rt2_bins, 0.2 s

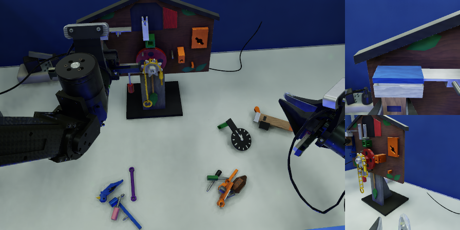R 368 -239 187, 77 63 9, 63 -77 0, 16. L 507 126 240, 100 0 0, 0 -100 0, 20. Camera -43 22 618, 68 -6 -73, -9 -100 0

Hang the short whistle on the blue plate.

0 128 128 128 128 128 128 213 128 127 128 128 128 128 255
